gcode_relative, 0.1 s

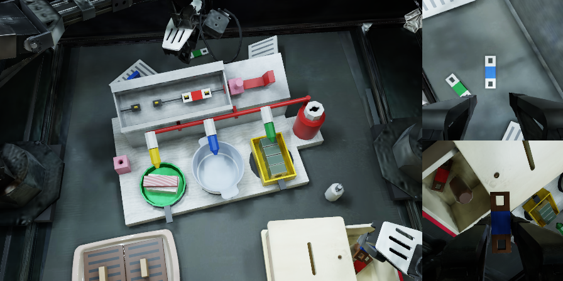R -202 -249 170, 27 31 -91, 42 82 40, 20. L 299 55 88, -6 -17 -98, -92 38 -1, 40. Camera -283 18 805, 42 0 -91, -5 -100 -2

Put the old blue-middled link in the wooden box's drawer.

T1 G91 G1 X-2.2 Y-3.2 Z-2.6 A-0.3 B-0.2 C0.2 S0.0
